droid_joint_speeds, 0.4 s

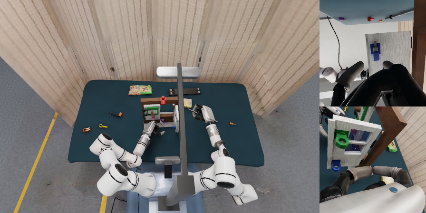R joints -15 -116 69 -122 152 -15 95, 419 -175 265, 42 73 -53, 88 -20 43, 0, tips 15 98 107, 5 107 145, -8 78 94, -25 82 77, -43 76 77. L joints -51 -101 -2 -107 -133 -86 184, 356 9 146, 5 -99 -14, 100 4 8, 31, tips 19 94 118, 44 121 142, 34 75 79, 51 74 70, 61 80 51. Camera -129 49 1255, 51 -2 -86, -2 -100 0

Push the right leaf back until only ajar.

[-0.05, -0.34, -0.18, 0.06, -0.40, 0.15, 0.24, 1.00, 0.000, 0.000, 0.000, 0.000, 0.000, 0.000, 0.000, 0.000, 0.000, 0.000, 0.000, 0.000, 0.000, 0.000, 0.000, 0.04, 0.20, 0.14, -0.32, -0.08, -0.21, 0.36, 0.63, 0.000, 0.000, 0.000, 0.000, 0.000, 0.000, 0.000, 0.000, 0.000, 0.000, 0.000, 0.000, 0.000, 0.000, 0.000]
